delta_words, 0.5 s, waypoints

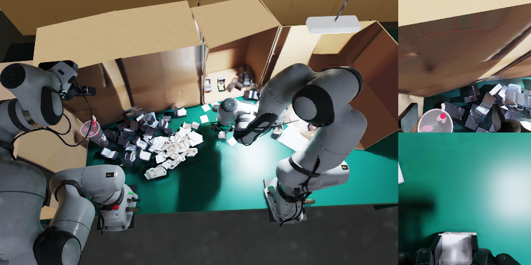R 115 1134 557, -1 99 13, 100 1 0, 39. L -488 762 550, 0 88 47, 100 -4 7, 89. Camera 1156, -1 90 44, 100 1 0

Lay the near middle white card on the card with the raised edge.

R right 3 up 2 tipaway 0 close 13
